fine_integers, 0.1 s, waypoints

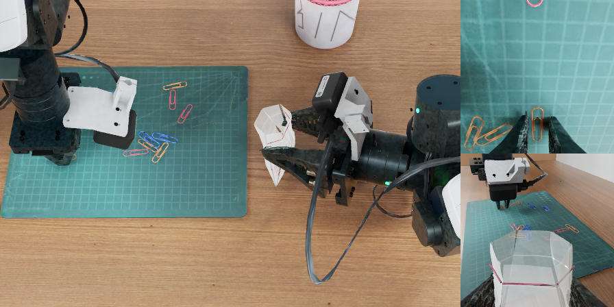R 369 -16 70, 32 93 -19, 94 -33 -2, 48. L 378 246 16, -5 2 -100, -100 -6 5, 16. Camera -22 7 715, 50 5 -87, 4 -100 -3
36871,-1647,7026,-16181,-11234,-13174,4796,37792,24574,1615,22639,-21418,-815,1591

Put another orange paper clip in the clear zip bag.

36888,-1655,7018,-16156,-11284,-13133,4276,37557,24575,816,22533,-21321,-1024,906
